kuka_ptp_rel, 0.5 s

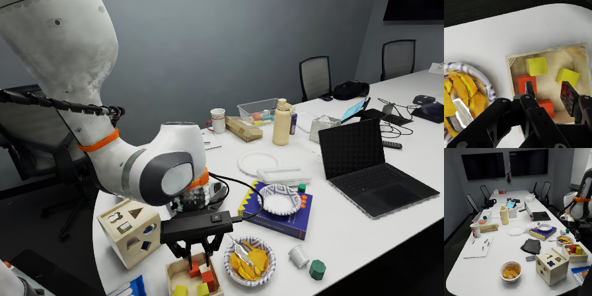R joints -12 8 -22 -159 -29 160 -43, 270 -211 142, -22 -13 -97, -56 83 1, 37. Camera 23 -414 649, 77 38 -52, 42 -91 -5

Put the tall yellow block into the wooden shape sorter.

PTP_REL {A1 1.49, A2 6.75, A3 -3.18, A4 0.18, A5 -5.57, A6 7.23, A7 2.68}
GRIP(36.6)
